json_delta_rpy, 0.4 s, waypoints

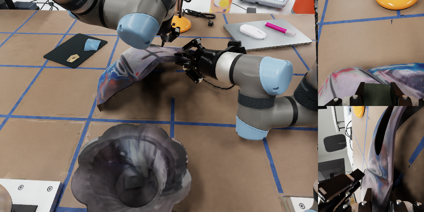R 507 -15 87, 67 66 -34, -33 -15 -93, 22. L 584 62 94, 51 10 -85, -1 -99 -12, 38. Camera -68 11 481, 68 5 -73, 6 -100 -1

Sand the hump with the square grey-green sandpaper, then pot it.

{"right": {"rotation": {"roll": -0.1, "pitch": 0.4, "yaw": -0.1}, "grip": 0.00}, "left": {"position": {"x": 3.8, "y": -5.9, "z": -3.1}, "rotation": {"roll": 0.5, "pitch": 0.4, "yaw": 0.0}, "grip": 0.00}}
